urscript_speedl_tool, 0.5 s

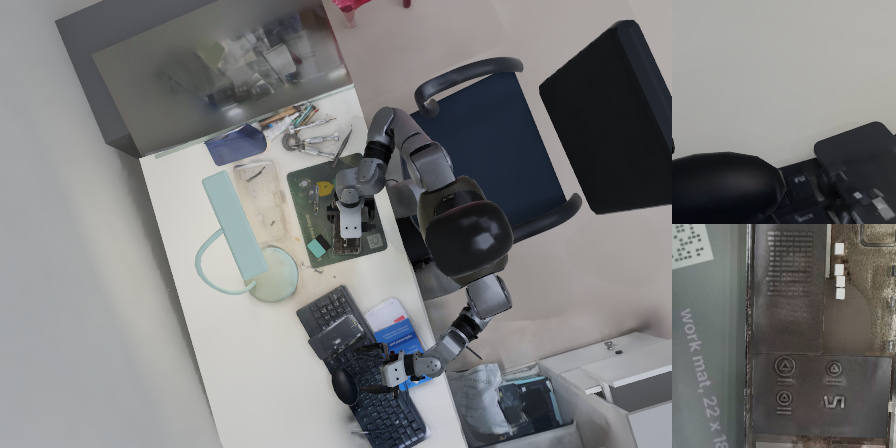R 38 1421 81, 4 90 -43, -100 3 -3, 82. L 54 1357 -270, -95 27 -15, -16 -4 99, 82. Camera 1486, 0 100 5, 100 0 0

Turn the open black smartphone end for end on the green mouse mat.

speedl(in_tool([0.000, 0.001, 0.000, -0.01, 0.00, 0.00]), a=5) # right
rq_move(0) # right
speedl(in_tool([0.000, 0.000, 0.000, 0.00, 0.00, 0.00]), a=5) # left
rq_move(0) # left
